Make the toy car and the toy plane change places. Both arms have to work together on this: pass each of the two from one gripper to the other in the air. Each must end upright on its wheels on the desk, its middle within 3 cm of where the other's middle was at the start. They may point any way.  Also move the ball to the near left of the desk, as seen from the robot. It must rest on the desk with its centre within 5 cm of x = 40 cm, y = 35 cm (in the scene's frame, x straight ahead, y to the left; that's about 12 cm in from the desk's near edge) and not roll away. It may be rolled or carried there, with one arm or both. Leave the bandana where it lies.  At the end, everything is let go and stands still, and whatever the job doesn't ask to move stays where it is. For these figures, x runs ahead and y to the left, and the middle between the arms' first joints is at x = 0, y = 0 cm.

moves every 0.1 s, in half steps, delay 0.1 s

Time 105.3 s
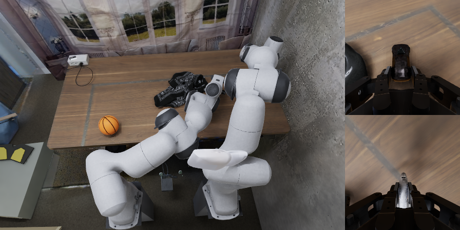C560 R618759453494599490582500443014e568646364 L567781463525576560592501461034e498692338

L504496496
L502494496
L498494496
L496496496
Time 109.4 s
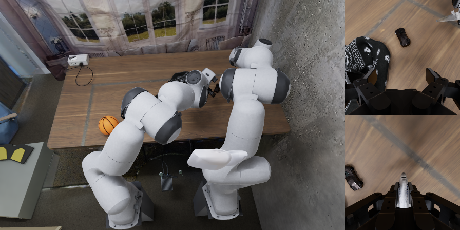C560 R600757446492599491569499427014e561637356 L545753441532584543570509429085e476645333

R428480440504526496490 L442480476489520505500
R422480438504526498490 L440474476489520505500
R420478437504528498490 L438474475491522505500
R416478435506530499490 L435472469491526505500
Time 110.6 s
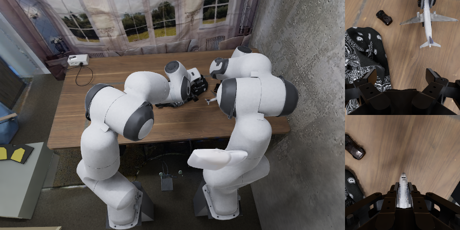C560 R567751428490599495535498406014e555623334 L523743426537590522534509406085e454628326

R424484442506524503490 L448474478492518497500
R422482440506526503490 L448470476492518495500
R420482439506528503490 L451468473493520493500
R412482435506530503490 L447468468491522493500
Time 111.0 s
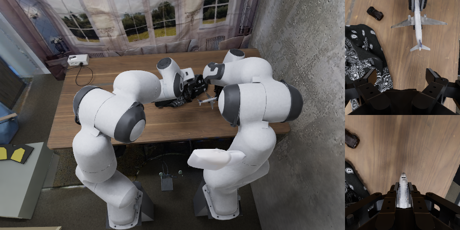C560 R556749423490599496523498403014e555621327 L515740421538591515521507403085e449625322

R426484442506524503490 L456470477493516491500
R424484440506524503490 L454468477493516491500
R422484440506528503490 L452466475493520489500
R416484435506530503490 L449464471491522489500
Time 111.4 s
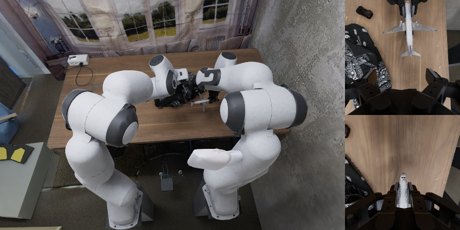C560 R545747417489599497511498401014e555619321 L508736416539592508509505400085e444622317

R428486442506526503490 L456468479493516489500
R430486442506524505490 L457466483493516489500
R437488445506522505490 L461468484495514487500
R441488448506522505490 L463470486495514487500
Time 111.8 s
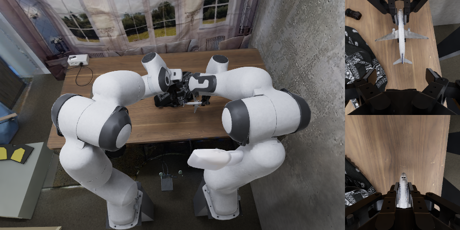C560 R534746411488599499499498400014e555618315 L502733411541591501496503400085e440621313

R447490452504520504490 L465472488495512489500
R452490455504518504490 L471474493495508489500
R468494464506514505490 L482478500495504489500
R473494467506512505490 L484480502495502489500
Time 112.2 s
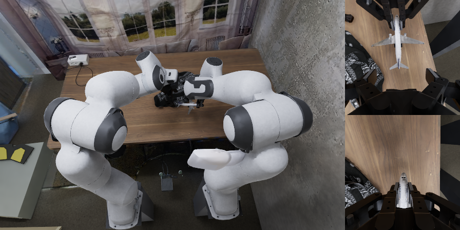C560 R528744408488599499492498400014e555618312 L497731408542591497489502401085e438620310

R477496469506512505490 L485482505495502491500
R475496469504510504490 L485482505497502492500
R473496469504510504490 L483480504497502492500
R473496469504510504490 L483480504497502492500
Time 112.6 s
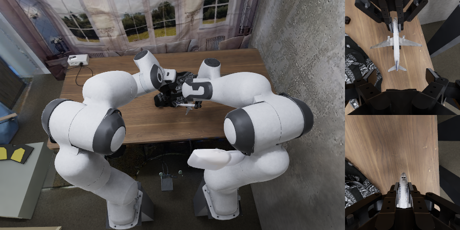C560 R525744407488599500489498401014e555618310 L496730407543590495485501401085e437619309

R473494467506510505490 L481480504497502492500
R477494469506510505490 L483482506497500492500
R481496472506508505490 L485484508497498492500
R487496474504506504490 L489484511497496492500
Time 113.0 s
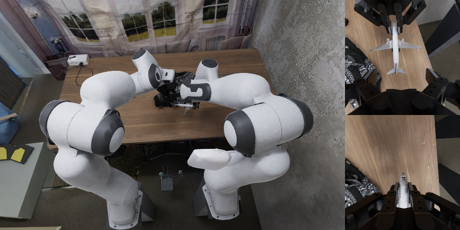C560 R523744406489599500486499401014e555618310 L495729406543590494483501401085e437619309

R490498477504506504490 L493486511497496492500
R492498477504506504490 L495486512497496492500
R492498477504504504490 L495486512497496492500
R492498479504504504490 L497486512497496492500
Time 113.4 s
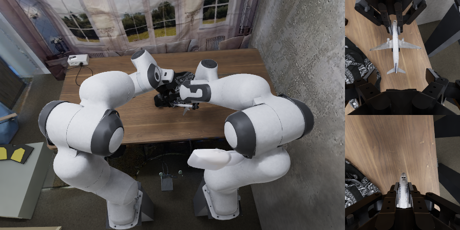C560 R522744405488599501485499401014e556618308 L494729406544590493483501401085e436619308

R494498483504502504490 L501488512499496494500
R497498490 L505492511
L507494509
L508498505
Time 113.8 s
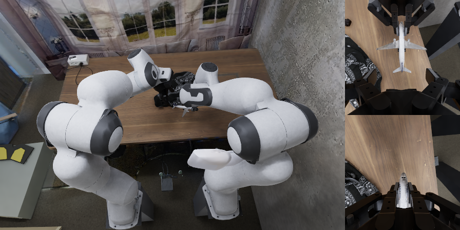C560 R522743402487599503484501401014e557617306 L493727407547588494485501401085e436619308

R499502506 L506502505
R499502506 L504504502
R497502506 L502506502
R499502506 L502506502
R499502506 L502506502
R499502506 L502506502
R499502506 L502506502
R499502506 L502506502
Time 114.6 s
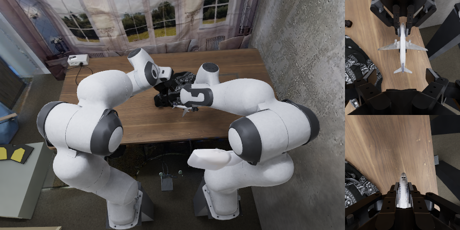C560 R522743402486599503483501401014e557617305 L493727407547588494485501401085e436619308

R499502506 L502504502
R500504504
R500504502
R500504500
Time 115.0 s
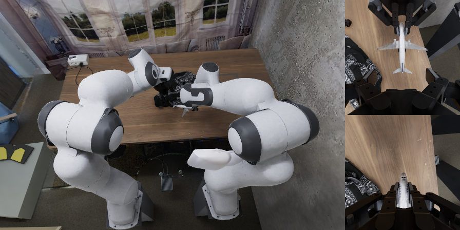C560 R522743402486599503484501401014e557617305 L493728407547588493485500401085e436619309

hold
hold
hold
hold
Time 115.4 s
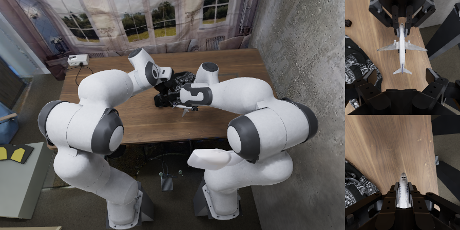C560 R522744403487599503484500401014e557617306 L494727407547588493485500401085e436619309

hold
L504506498500500500462
L508512499500500500462
L519532496500500500464
L527548495500500500478
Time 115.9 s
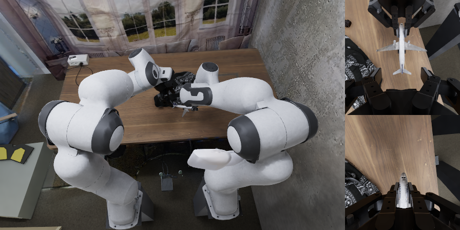C560 R522744403487599503484500401014e557617306 L494728407547588493485500401054e437620310

L523546496502500500493
L521550494
L517546492
L515540492
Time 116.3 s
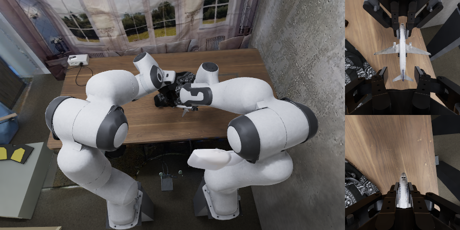C560 R522744403487599503484500401014e557617306 L499735407547588493485500401047e439621313

L511534491
L509528491
L507524491
L505522490
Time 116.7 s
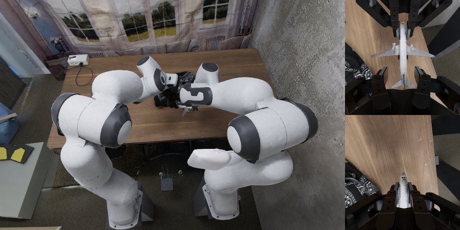C560 R522744403487599503484500401014e557617306 L501739406547588493485500401047e441621316

L505522490
L501518492
L501518492
L501518492
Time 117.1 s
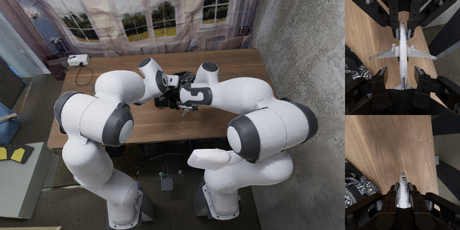C560 R522744403487599503484500401014e557617306 L502741406547588493485500401047e442622317

L501514492
L499510492
L497508492
L497504494
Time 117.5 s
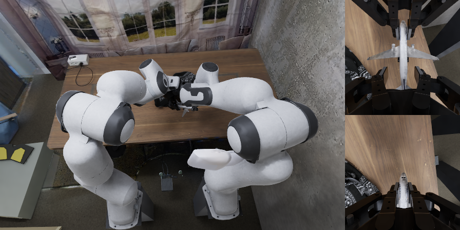C560 R522744402487599502484500401014e557617306 L503743406547588493485500401047e442622318

L495504493
L497502494
L496498496500500500460
L498496496500500500460
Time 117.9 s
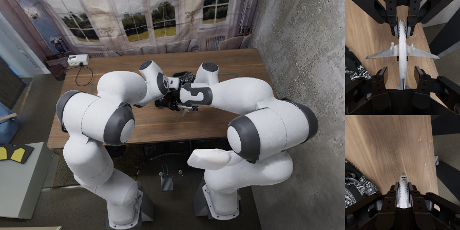C560 R522743402487599502484500401014e557617306 L503744405546588493485501401045e442622318

L498494498500500500460
L498494498500500500470
L498494500500500500484
L498494500500500500486
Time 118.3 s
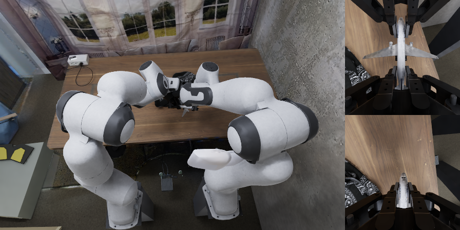C560 R522743403486599503484500401014e557617306 L503744405546588493485500401014e442622318

L498494500500500500486
L498494500500500500486
L498494500
L498494500
R500504498 L500496500
R500504498 L500496500
R502506498
R502506498
R502506498
R502506498
R502506498
R502506498
R502504498
R502504498
R502504498
R502504498
R502504500
R502504500
L500496502
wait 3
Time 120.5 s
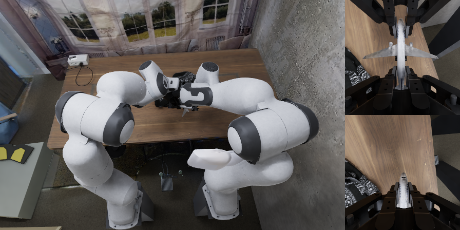C560 R522743402486599503484500401014e557617306 L502743405547588493484500401014e442622317

hold
hold
hold
R500502500500500500533
R500502502500500500533
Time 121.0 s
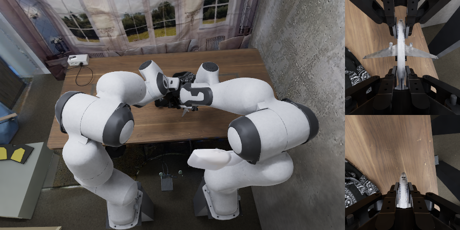C560 R522743402486599503484500401014e557617306 L502743405546588493484500401014e442622317

R500502502500500500533
R499498506500500500522 L498504500
R497488514504500502509 L499514494
R496482516 L499520492
